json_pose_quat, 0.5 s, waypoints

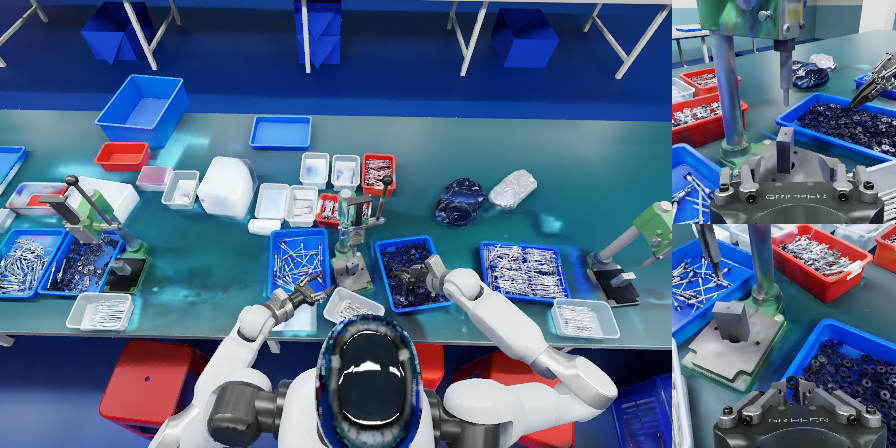R 507 -156 120, 50 49 -71, 69 -72 -1, 14. L 444 89 153, 68 -64 -36, -68 -73 0, 60. Camera -101 36 1273, 57 3 -82, 5 -100 1
{"right": {"position": [0.507, -0.156, 0.120], "rotation": [0.145, -0.860, -0.341, -0.350], "gripper": 0.014}, "left": {"position": [0.444, 0.089, 0.153], "rotation": [0.206, 0.767, -0.303, 0.526], "gripper": 0.060}}

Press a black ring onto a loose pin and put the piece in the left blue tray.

{"right": {"position": [0.515, -0.027, 0.127], "rotation": [0.150, -0.849, -0.363, -0.353], "gripper": 0.009}, "left": {"position": [0.444, 0.089, 0.152], "rotation": [0.206, 0.768, -0.303, 0.526]}}
